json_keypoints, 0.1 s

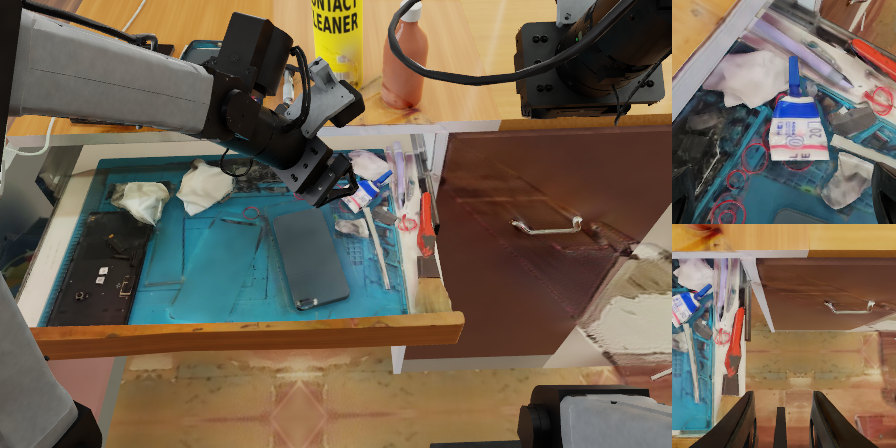R 274 -225 249, 53 0 -85, 0 -100 0, 28. L 369 -23 80, 35 -54 -76, -83 -55 1, 87. Camera -92 -30 545, 62 0 -79, -3 -100 -2
{"right": {"points": [210.5, -224.8, 350.6, 273.7, -201.0, 248.5, 273.7, -249.5, 248.7]}, "left": {"points": [327.1, 42.7, 171.2, 324.3, -52.4, 80.5, 413.7, 7.1, 78.9]}}

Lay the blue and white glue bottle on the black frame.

{"right": {"points": [210.4, -224.8, 350.5, 273.5, -201.0, 248.4, 273.6, -249.3, 248.6]}, "left": {"points": [327.1, 41.0, 171.8, 326.5, -53.5, 81.5, 413.0, 4.1, 80.4]}}
